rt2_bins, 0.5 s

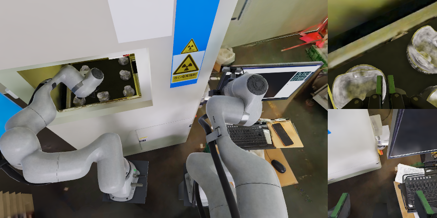R 349 -279 626, 46 1 -89, 3 -100 0, 86. L 473 585 367, 9 62 -78, 99 -16 -2, 6. Camera -154 7 1365, 48 0 -88, 5 -100 2

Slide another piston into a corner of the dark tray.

0 128 128 128 128 128 128 0 128 128 128 128 128 128 254
